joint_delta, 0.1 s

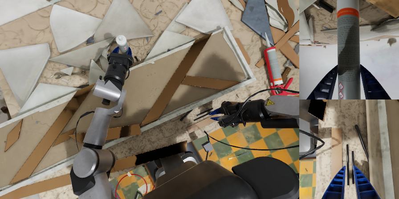R joints -35 -125 90 -133 31 -21 -38, 131 -326 91, 11 46 -88, 99 -10 8, 17. L joints -77 18 -68 -41 -132 -11 64, 667 -88 154, 74 -52 -43, 57 82 0, 47. Camera 313 -40 795, 9 -5 -100, -49 -87 0

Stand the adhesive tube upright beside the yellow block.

R500500500500500500500499 L500495492511510509505456
